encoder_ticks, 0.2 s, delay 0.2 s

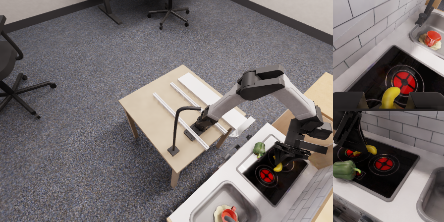R joints 33 110 78 -56 53 82, 355 95 29, 45 -67 -59, -79 -60 8, 17. Camera 222 -416 743, -44 35 -83, 62 78 0
2418,3301,2938,1406,2657,2982,17

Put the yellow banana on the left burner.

2483,3372,3038,1311,2671,3128,0
